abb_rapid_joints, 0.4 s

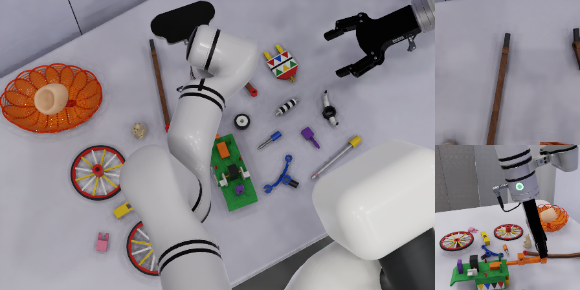R joints 22 99 -49 -47 -104 -104 77, 351 -224 172, 27 83 -48, 95 -32 -2, 64. L joints -83 -119 116 33 133 70 -218, 446 -13 79, 25 -6 -97, -20 -98 1, 21. Camera 14 224 1205, 28 -17 -94, -53 -85 0
T_ROB_R: MoveAbsJ [22.4,99.5,-48.7,-46.7,-104.4,-104.3,77.5], vmax, fine, tool0;
T_ROB_R: g_MoveTo 64.0;
T_ROB_L: MoveAbsJ [-83.0,-118.9,115.9,32.5,133.3,69.6,-217.9], vmax, fine, tool0;
T_ROB_L: g_MoveTo 20.8;

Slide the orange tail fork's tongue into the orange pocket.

T_ROB_L: MoveAbsJ [-81.7,-119.2,116.4,34.3,134.1,69.6,-219.0], vmax, fine, tool0;
T_ROB_L: g_MoveTo 0.0;
